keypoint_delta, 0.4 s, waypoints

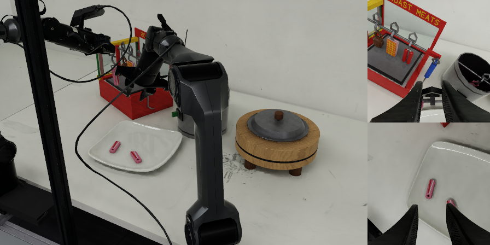R -130 508 1042, -36 84 41, 93 36 7, 30. L -220 432 1185, 58 48 66, 81 -32 -48, 21. Camera 711, 0 50 87, 100 0 0

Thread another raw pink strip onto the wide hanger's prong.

R490549484515518485526501506 L500499500483509510517495490
